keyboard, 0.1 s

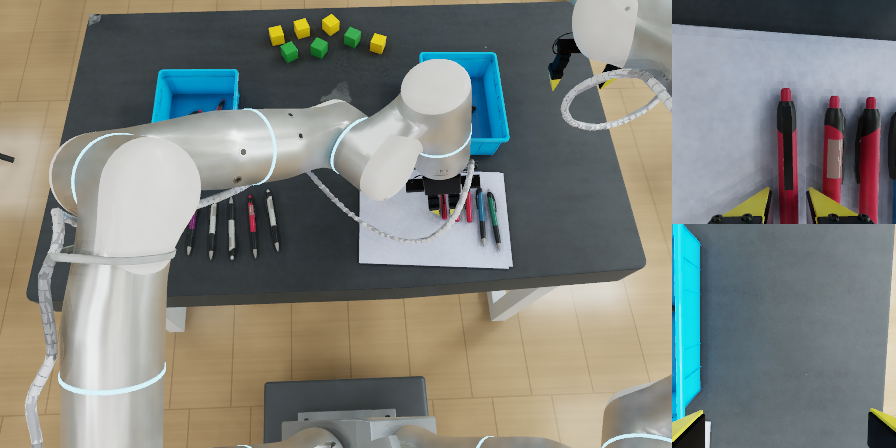R 468 782 616, 0 100 0, 100 0 4, 85. L 235 944 427, 24 97 -1, 97 -24 -4, 15. Camera 967, 1 92 38, 100 -1 0

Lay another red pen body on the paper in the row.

L> a1 r3 x1
